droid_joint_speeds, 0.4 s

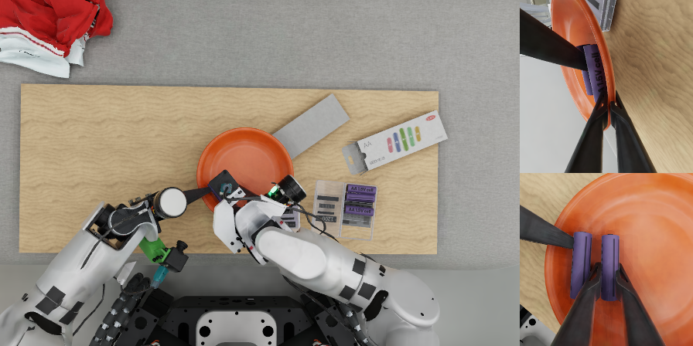R joints -43 -18 68 -1 38 -25 52, 264 16 74, 43 38 -82, 67 -74 0, 13. L joints -25 33 -41 2 73 -18 -34, 251 62 73, 31 -77 -55, -23 50 -83, 4. Camera 287 7 830, 0 -4 -100, 4 -100 4

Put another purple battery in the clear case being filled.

[-0.02, -0.44, -0.10, -0.56, 0.13, 0.21, 0.13, 1.00, 0.00, 0.00, 0.00, 0.00, 0.00, 0.00, 0.00, 1.00]
